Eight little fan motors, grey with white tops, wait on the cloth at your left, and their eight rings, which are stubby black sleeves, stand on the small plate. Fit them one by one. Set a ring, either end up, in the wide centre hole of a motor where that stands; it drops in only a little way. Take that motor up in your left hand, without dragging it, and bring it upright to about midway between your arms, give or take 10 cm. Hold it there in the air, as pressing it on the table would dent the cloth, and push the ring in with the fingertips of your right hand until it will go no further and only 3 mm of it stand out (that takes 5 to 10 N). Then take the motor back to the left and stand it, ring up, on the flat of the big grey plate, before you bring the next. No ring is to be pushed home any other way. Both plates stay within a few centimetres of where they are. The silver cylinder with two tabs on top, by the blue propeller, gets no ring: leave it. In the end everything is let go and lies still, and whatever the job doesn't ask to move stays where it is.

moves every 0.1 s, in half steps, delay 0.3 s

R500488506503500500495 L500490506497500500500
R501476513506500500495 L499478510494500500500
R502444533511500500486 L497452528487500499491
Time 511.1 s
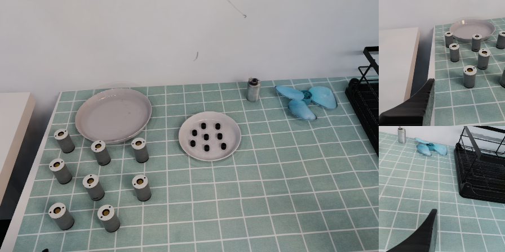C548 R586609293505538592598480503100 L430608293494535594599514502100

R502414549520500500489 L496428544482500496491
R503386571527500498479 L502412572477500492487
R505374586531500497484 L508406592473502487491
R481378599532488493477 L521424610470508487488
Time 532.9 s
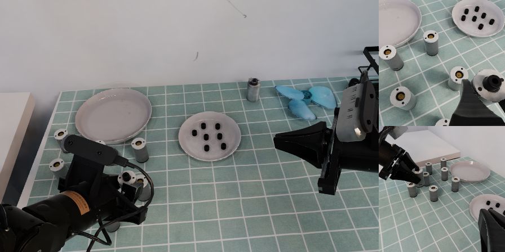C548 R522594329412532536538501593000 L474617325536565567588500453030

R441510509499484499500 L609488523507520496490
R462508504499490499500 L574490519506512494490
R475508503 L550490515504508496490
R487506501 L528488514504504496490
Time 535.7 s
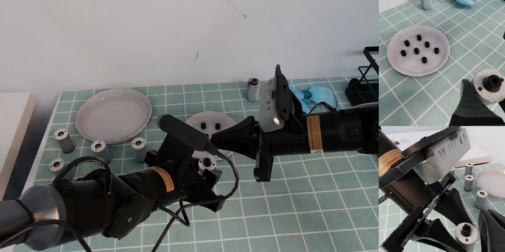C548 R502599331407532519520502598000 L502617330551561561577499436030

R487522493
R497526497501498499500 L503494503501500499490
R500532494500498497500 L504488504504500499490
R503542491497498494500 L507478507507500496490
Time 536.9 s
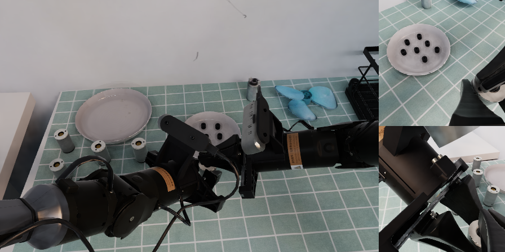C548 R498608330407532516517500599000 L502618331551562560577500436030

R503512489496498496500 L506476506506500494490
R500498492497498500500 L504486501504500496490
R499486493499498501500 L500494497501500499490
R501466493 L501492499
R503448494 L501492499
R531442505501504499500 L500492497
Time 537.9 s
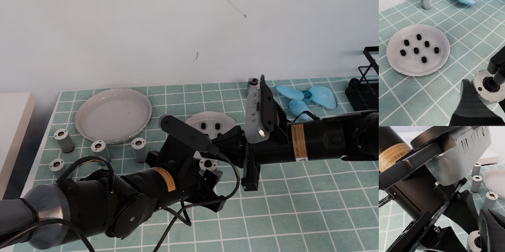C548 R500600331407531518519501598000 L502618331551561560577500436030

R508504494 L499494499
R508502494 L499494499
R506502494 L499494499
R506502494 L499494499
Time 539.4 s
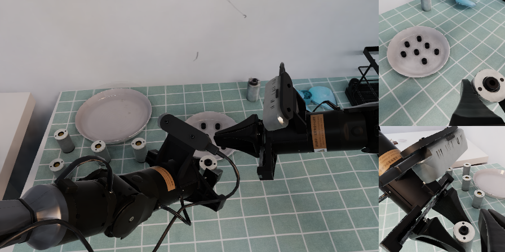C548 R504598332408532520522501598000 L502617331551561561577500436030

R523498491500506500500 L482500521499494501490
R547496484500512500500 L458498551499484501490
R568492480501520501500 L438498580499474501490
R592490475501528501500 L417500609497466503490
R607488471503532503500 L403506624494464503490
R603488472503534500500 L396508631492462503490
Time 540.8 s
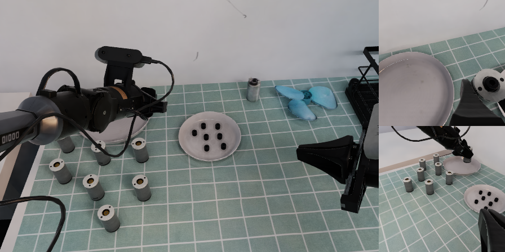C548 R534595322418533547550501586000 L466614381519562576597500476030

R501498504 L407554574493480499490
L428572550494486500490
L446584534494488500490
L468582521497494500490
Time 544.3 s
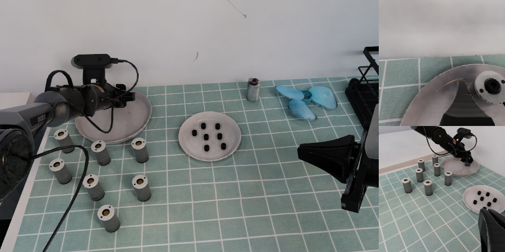C548 R534595323418532548551501586000 L444636403505563577600499494039

L491462463
L498446451493502501500
L505440441490502501500
L531456429484508502500
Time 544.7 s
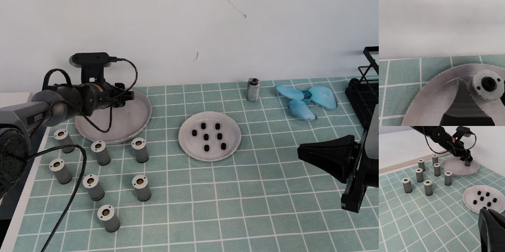C548 R534595323418532548551501586000 L444631401505563578600499494039

L553472423479512502500
L590498417470520504500
L611514413465524504500
L622526410462528507500
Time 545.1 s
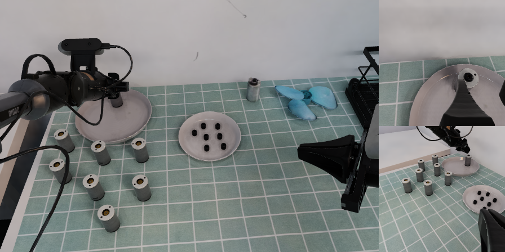C548 R534595323418532548551501586000 L447619392507564576600500491039

L624530406460530509500
L620532410462530510504
L618528417466530512500
L610534431473528510500
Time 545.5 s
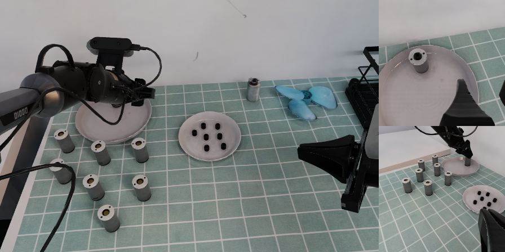C548 R534595323418532548551501586000 L467619379516576563597499476039

L603546441479528510500
L589566456485524510500
L576580466486520509500
L558576476490516507500
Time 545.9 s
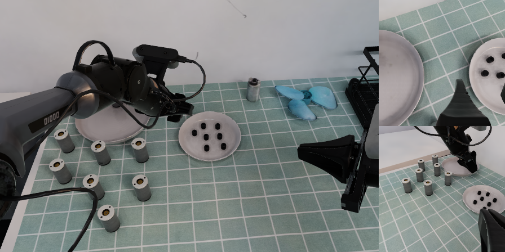C548 R534595323418532548551501586000 L485620369522583551592499462042

L545568486494512506500
L528550491497508503500
L517538494497504503500
L506528497
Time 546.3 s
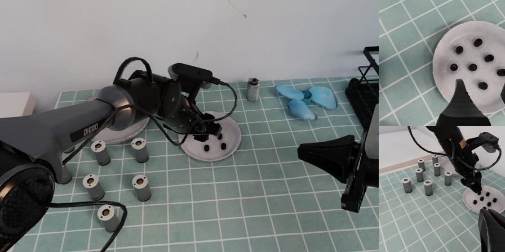C548 R534595323418532548551501586000 L497629364525586544588499452042

L501526496496502504500
L499522496496502504500
L499520496496502504500
L499518496
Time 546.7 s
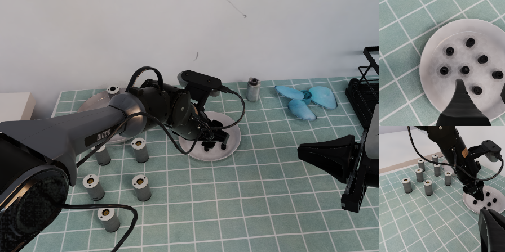C548 R534595323418532548551501586000 L500633364527586544587499450042

L499518496
L499520496
L499520496
L499516496
L499514496
L499512496
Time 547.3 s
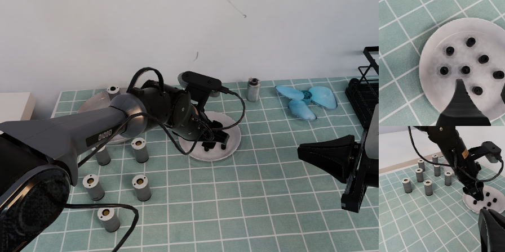C548 R534595323418532548551501586000 L500633364527586544587499450042

L497512494
L497514494
L497514494
L497514494
L499514496
L497512494
L499512496
L497510497
L497510497
L497510497
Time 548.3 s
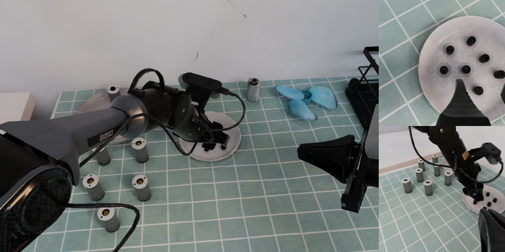C548 R534595323418532548551501586000 L501634364526586544586499450042

L497510497
L497510497
L497508497
L497504497
L497502497
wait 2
L501508496
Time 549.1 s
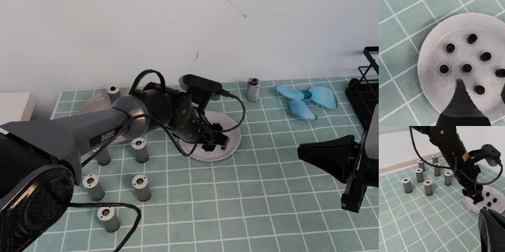C548 R534595323418532548551501586000 L500635363526587543586499449042

L504516493
L507520493499502501493
L508524491500502500493
L504522493500500500491
L503520494500500500494
L501518496499500499493
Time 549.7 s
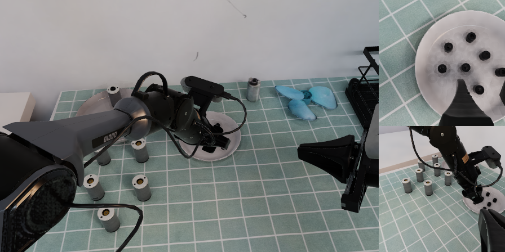C548 R534595323418532548551501586000 L501636363526587543586500448038

L500516497499500499495
L500514497500500500493
L500512497499498499495
L500510497
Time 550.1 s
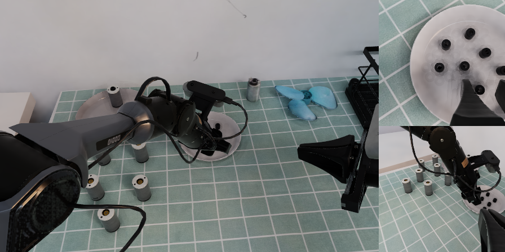C548 R534595323418532548551501586000 L501639362525587542585501447027

L500510497
L500508497
L500508497
L500506497
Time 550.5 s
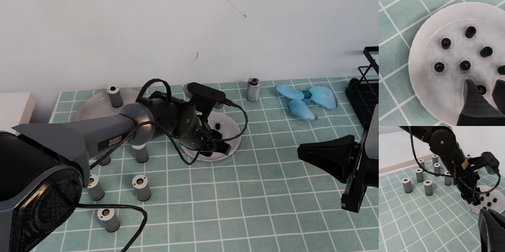C548 R534595323418532548551501586000 L501640362525587542585501447022

L500506497
L500508497
L500506497
L500506497
L500506497
L500506497
L500506497
L500506497
L500504497
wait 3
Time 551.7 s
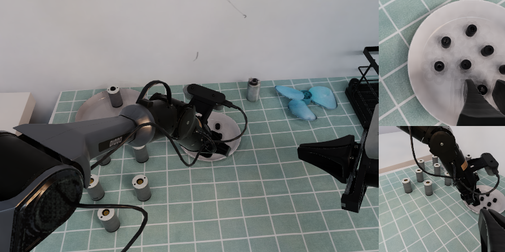C548 R534595323418532548551501586000 L501640362525587542585501447022

L500504500
L500506500
L500506500500500500485
L500504500500500500485
L500502500500500500493
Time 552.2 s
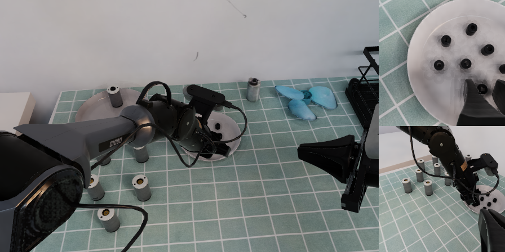C548 R534595323418532548551501586000 L501641362526587542585500448022

hold
hold
hold
L500502500500500500504
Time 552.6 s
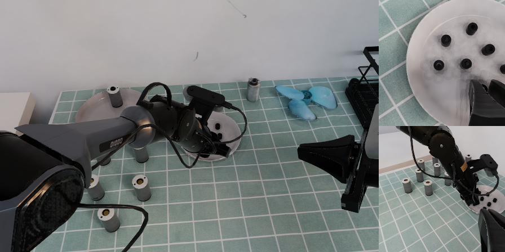C548 R534595323418532548551501586000 L501641362526587542585500448011

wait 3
L499494499
L499486499
L499466499
L499446499
L497420497
L497400497
L483404483
L469418469501498499500
L446444447501496499500
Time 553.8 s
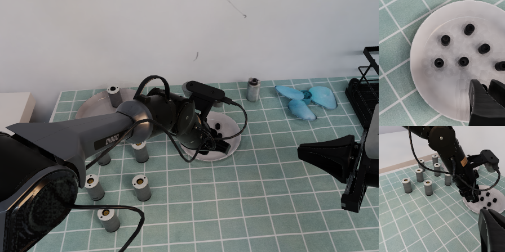C548 R534595323418532548551501586000 L501634361525588541585500448011

L429466430500494500500
L417480421501492501500
L415482424503492500500
L413480423504490499500
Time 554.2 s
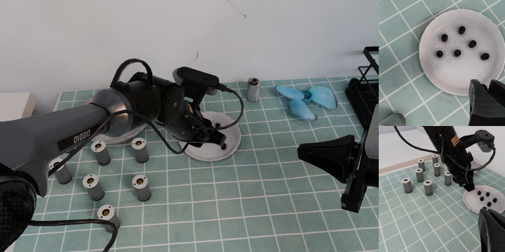C548 R534595323418532548551501586000 L495625352525588541586499449011

L413482423504490499500
L413482423506490500500
L415484424506488500500
L417486424504486499500
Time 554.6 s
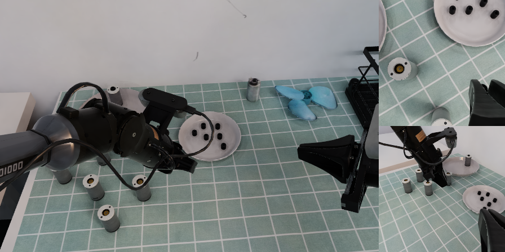C548 R534595323418532548551501586000 L481624338522588541588499453011

L420490427504486499500
L432494441506488500500
L443496452506490500500
L463496475506494500500
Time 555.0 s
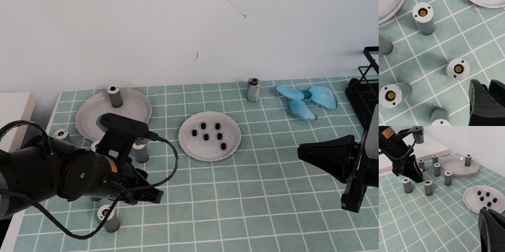C548 R534595323418532548551501586000 L467623324520588543591499460011

L477498489506496500500
L487496499
L492492503
L494490506
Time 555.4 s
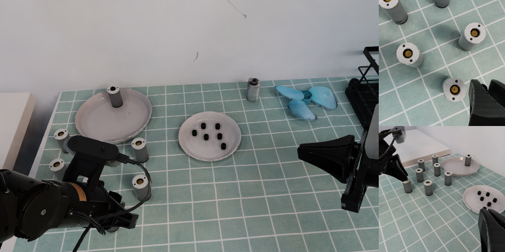C548 R534595323418532548551501586000 L461624317518588544593499464011

L494490506
L496490504
L496490504
L496490504
L496490504
L496490504
L496494504
L496494504
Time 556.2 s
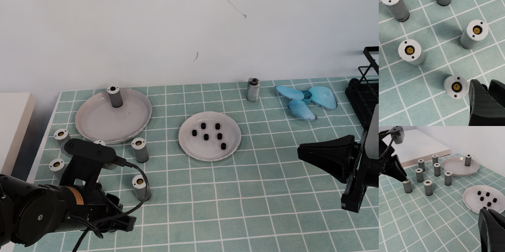C548 R534595323418532548551501586000 L460624317518587545593499464011

L496494504
L496494504
L496494504
L496494504
L497496503
L497496503
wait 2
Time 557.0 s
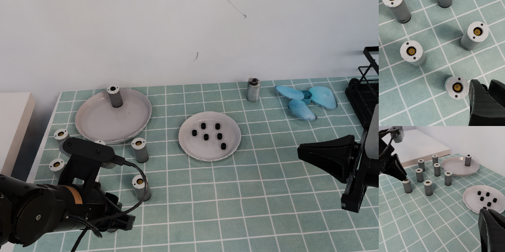C548 R534595323418532548551501586000 L460624317518587546593499464011

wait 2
L490504504500496500500
L479510507500492500500
L475514509500490500500
L477518506500490500500
L484520502497494500500
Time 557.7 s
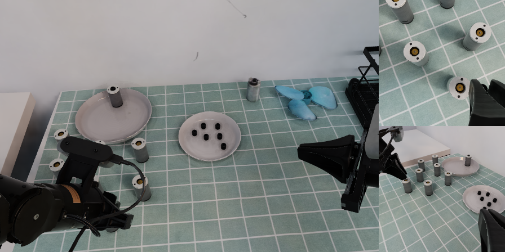C548 R534595323418532548551501586000 L458623318517587547594500466011

L490522501
L494522497
L499520496
L500518494
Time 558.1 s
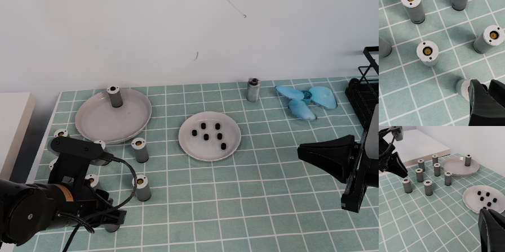C548 R534595323418532548551501586000 L455624319515586549595500470011

L501516496
L501516496
L501514496
L500514494
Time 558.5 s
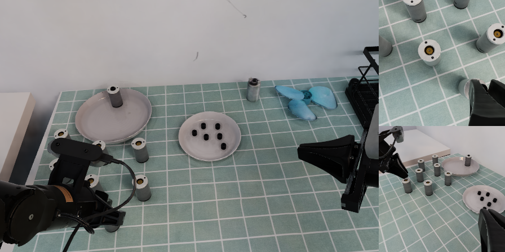C548 R534595323418532548551501586000 L455625319515586549595501469011

L500514494
L500512494
L501512496
L501512496
L501512496
L501512496
L501512496
L500512494
L500510497
L500506497
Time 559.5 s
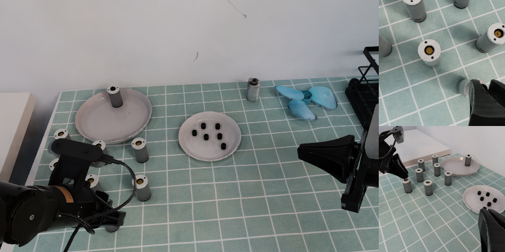C548 R534595323418532548551501586000 L455626319515586548595501470011

L500506497
L500504497
L500504497
L500504497
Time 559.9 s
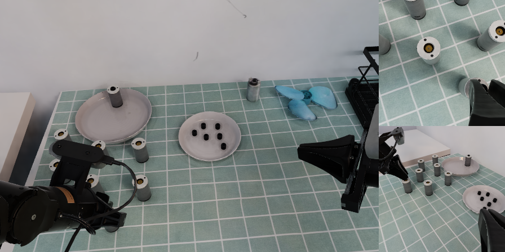C548 R534595323418532548551501586000 L455627319515587547595500470011

L500504497
L500504497
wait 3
L500506500
L500512500497498500500
L500514500
L500510500
L500504500
hold
hold
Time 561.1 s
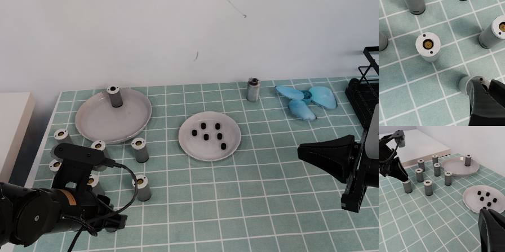C548 R534595323418532548551501586000 L455629319515587546596500471011

hold
L499500499501500501514
L500500500501500501505
L500500500
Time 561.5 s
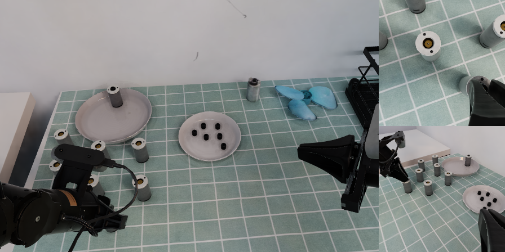C548 R534595323418532548551501586000 L455629319515587546596499471011

hold
hold
hold
hold
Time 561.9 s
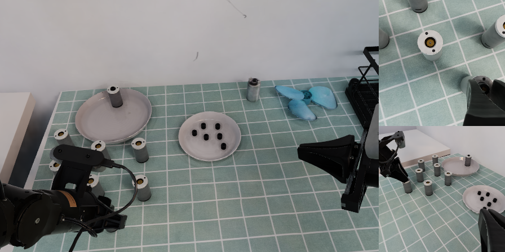C548 R534595323418532548551501586000 L455629319514587547596500472016

L501490499
L501484499
L500484500
L501486501
L501486504
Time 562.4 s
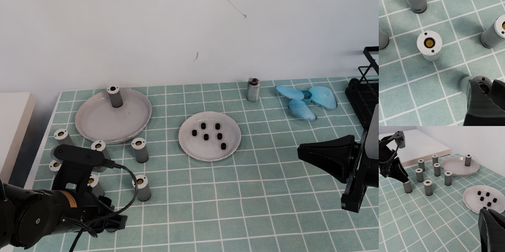C548 R534595323418532548551501586000 L455629319514587546596500472016

L501486504
L501486504
L501486504
L501486504
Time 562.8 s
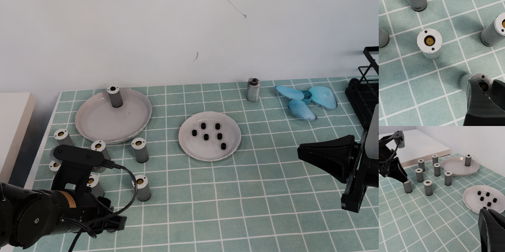C548 R534595323418532548551501586000 L454629318514588546596500472016

L501488504
L501488504
L501490504
L501492504
L501492504
L501492501
L501492501
L501492501
L501492501
L501494501
L503492503
L501494501
L500494503
L500494503500502500528
L500492503500502500528
L500494503500500500516
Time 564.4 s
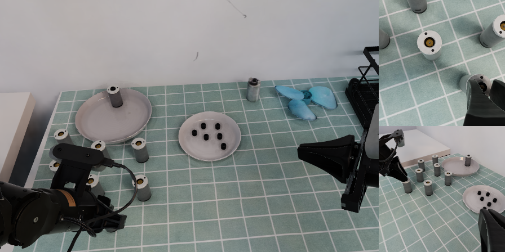C548 R534595323418532548551501586000 L455628318514588546596500472016

L500494503
L500494503
L500494503
L500494503
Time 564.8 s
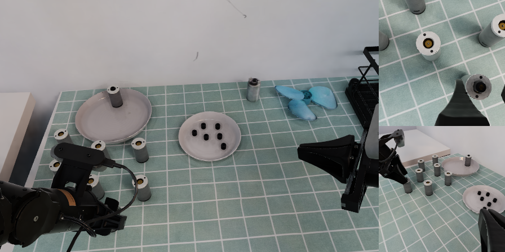C548 R534595323418532548551501586000 L455628318514588546595500470043

L500500503507500499500
L501506504513500496500
L501518504525500491500
L501524504532502490500
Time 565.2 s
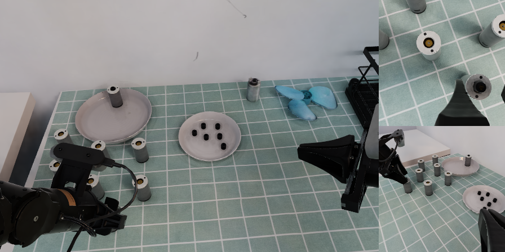C548 R534595323418532548551501586000 L455628318514588546596500471043

L501520504528500491500
L501518504525500491500
L501518504523500494500
L500520503521500493500
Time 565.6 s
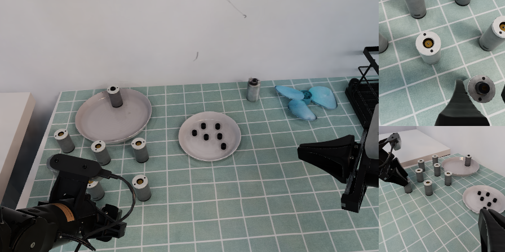C548 R534595323418532548551501586000 L455631319518579558596500471043

L500520503520500494500
L499514501513500496500
L499514501514500497500
L499516499516500496500
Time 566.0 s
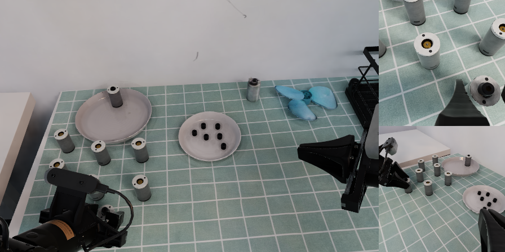C548 R534595323418532548551501586000 L455633319521572566596500470043

L497514497511500497500
L499506499507500499500
hold
L497506497
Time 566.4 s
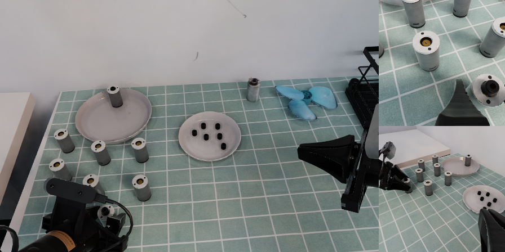C548 R534595323418532548551501586000 L456636320523565572595500470043

L496506496
L496506496
L496506496
L496506496
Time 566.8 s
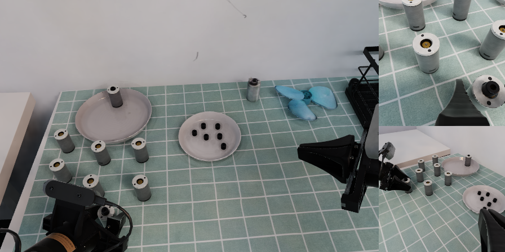C548 R534595323418532548551501586000 L456635320523564573595500470043

L496506496
L496506496
L496506496
L496506496
L496506496
L496506496
L497504497
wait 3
